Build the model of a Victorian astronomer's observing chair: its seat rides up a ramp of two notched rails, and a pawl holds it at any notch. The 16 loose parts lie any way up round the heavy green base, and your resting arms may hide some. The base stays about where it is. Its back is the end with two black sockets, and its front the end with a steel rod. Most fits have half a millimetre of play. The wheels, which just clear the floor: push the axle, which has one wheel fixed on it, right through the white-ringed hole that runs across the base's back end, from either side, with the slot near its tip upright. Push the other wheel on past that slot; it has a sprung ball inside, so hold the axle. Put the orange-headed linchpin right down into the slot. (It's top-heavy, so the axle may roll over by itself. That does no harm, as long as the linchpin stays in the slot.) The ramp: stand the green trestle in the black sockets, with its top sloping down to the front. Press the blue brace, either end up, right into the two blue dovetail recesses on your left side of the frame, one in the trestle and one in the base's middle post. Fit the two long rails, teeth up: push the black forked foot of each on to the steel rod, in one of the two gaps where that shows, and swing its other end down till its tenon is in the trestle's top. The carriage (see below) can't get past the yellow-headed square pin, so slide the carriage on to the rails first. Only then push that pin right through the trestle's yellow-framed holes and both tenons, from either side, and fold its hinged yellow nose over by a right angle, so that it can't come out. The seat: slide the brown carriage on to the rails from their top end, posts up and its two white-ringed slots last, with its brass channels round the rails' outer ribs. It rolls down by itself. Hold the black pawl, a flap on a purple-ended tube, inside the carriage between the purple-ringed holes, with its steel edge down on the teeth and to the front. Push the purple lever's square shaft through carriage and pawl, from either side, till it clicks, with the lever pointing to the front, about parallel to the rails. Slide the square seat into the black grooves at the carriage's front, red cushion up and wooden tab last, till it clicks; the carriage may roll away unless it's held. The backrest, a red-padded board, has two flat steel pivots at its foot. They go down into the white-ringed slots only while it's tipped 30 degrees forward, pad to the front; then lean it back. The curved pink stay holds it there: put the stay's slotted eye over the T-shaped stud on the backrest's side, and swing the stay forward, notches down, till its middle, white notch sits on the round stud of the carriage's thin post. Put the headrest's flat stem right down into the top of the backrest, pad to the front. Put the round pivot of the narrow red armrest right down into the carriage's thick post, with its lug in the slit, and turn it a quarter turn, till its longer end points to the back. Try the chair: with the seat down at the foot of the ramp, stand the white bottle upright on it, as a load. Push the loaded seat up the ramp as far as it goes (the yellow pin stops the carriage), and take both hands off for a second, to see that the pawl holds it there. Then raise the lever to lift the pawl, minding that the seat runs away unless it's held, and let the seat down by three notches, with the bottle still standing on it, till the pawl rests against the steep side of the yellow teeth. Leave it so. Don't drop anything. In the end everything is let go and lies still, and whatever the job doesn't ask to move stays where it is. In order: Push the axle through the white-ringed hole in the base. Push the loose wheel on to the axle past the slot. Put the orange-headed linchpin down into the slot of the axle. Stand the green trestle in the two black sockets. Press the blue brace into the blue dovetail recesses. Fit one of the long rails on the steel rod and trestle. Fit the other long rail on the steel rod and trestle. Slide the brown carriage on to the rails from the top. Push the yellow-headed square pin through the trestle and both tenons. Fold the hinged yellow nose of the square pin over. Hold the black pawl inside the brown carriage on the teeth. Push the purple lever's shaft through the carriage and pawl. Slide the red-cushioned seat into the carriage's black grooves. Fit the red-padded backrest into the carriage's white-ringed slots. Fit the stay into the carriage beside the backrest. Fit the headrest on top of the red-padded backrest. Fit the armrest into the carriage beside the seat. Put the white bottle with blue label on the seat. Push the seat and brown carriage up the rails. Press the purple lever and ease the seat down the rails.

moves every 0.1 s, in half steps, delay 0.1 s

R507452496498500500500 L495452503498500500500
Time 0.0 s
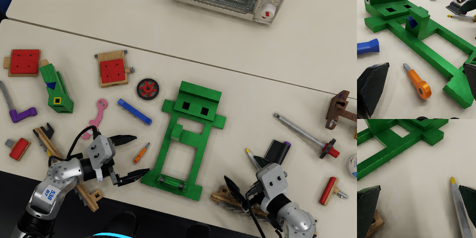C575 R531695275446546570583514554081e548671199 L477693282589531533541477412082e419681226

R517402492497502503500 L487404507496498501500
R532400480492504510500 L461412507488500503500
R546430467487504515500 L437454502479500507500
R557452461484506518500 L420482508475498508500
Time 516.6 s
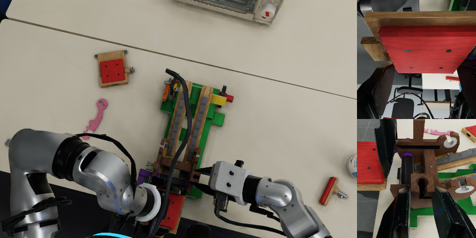C575 R504672266416550523526500596020e560636215 L496675249547587487526500597066e440636273

R502500500500502500481
R502500500500502500481
hold
hold
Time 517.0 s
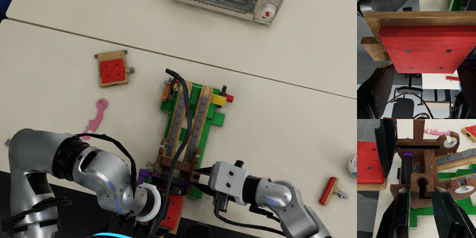C575 R504672266416550523527500596020e560636215 L496675249547587487526500597066e440636273

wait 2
L502500502
L503498503500498498490
L503500505
L502498510
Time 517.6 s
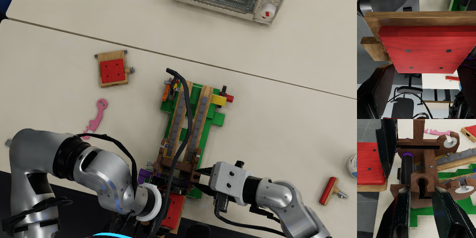C575 R504672266416550523527500596020e560636215 L496675249548587487525501597066e440637273

L505498511
L503498514
L503498514e496490499
L503496514e495486497
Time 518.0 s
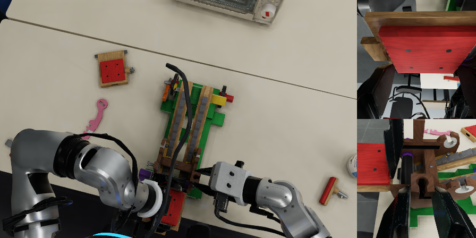C575 R504672266416550523527500596020e560636215 L497675251548587486525502597066e440637273

L504498516
L504500516
L503498514
L504500518
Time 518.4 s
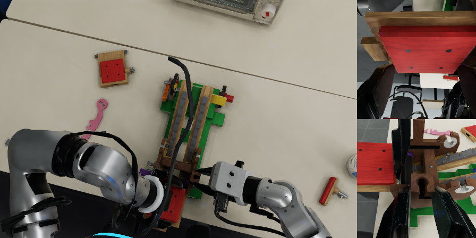C575 R504672266416550524527500596020e560636215 L497675252548587485526503597066e439637273

L505500521
L506500527506498499490e495488497
L500500500500500500490
L500500500500500500490
